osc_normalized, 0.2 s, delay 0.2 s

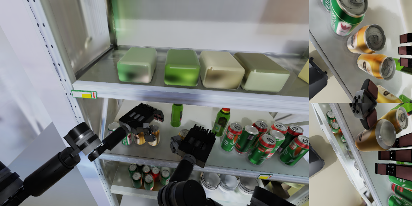R 548 -169 93, 88 31 -36, 19 -93 -32, 44, tips -30 90 161, -15 155 180, -31 166 147, -35 171 109. L 636 6 105, -3 -93 -37, -94 -10 32, 104, tips -29 -95 161, 25 -205 204, 17 -228 178, 18 -247 147. Base. Camera 105 0 685, 81 -1 -59, 0 -100 1

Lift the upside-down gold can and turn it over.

[0.005, 0.007, 0.037, 0.009, -0.009, 0.001, 0.28, 0.000, 0.000, 0.000, 0.000, 0.000, 0.000, 0.000, 0.000, 0.000, 0.000, 0.000, 0.000, 0.000, 0.000, 0.000, 0.000, 0.000, 0.000, -0.70, 0.000, 0.000, 0.000, 0.000, 0.000, 0.000, 0.000, 0.000, 0.000, 0.000, 0.000, 0.000, 0.000, 0.000, 0.000]
